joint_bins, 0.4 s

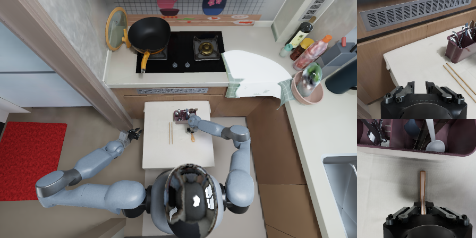R joints -2 70 -73 62 128 -37 44, 457 -106 12, 0 0 -100, 15 -99 0, 9. L joints 8 -7 67 -108 -71 3 -4, 437 300 215, 62 -35 -71, -49 -87 0, 23. Camera 64 31 1416, 35 -2 -94, -3 -100 1

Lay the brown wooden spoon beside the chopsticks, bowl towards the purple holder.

140 126 111 137 141 137 125 0 128 128 128 128 128 128 128 58
